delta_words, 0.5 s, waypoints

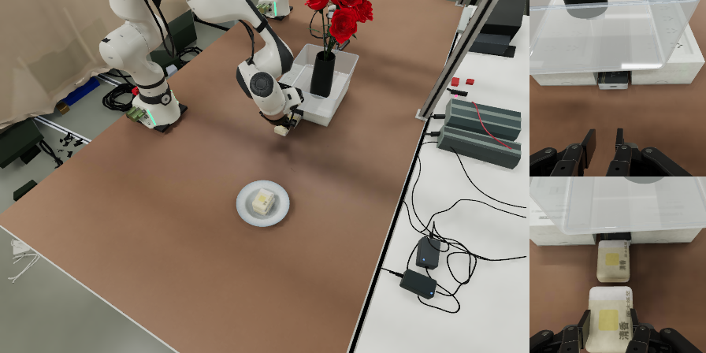R 54 804 824, 23 86 45, 88 1 -47, 46. L 304 799 1298, -31 76 -57, -88 -1 47, 28. Camera 872, -2 81 58, 100 2 0

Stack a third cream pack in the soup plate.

R left 49 up 54 near 197 tipaway 0 open 1 L right 0 tipaway 0 open 1
